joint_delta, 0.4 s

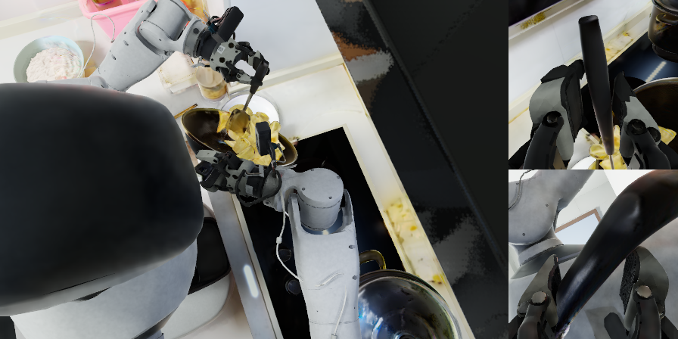R joints 2 -66 3 -101 80 29 61, 180 109 377, -73 63 -25, -7 -43 -90, 55. L joints 100 -63 -128 -129 14 -49 -51, 359 261 377, 67 -74 -10, -74 -66 -7, 20. Camera 217 -107 1026, 9 26 -96, 95 -32 0

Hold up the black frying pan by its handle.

R500501500499501498497489 L483517509514517507507480
